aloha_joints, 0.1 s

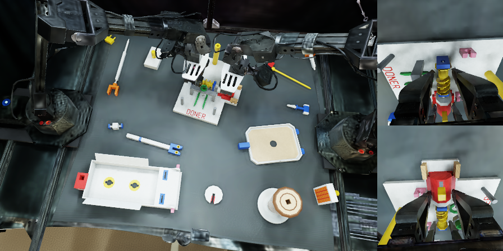R joints -22 19 9 0 61 174, 152 -73 48, 1 -1 -100, -97 24 -1, 36. L joints 23 29 -5 -1 65 -145, 175 23 41, -1 -2 -100, 97 -24 -1, 29. Camera -305 21 802, 38 2 -93, 9 -100 1
[0.402, 0.508, -0.081, -0.014, 1.126, -2.523, 0.44, -0.381, 0.335, 0.158, -0.001, 1.068, 3.029, 0.54]

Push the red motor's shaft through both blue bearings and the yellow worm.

[0.402, 0.508, -0.081, -0.014, 1.126, -2.523, 0.44, -0.379, 0.346, 0.140, -0.001, 1.074, 3.029, 0.47]
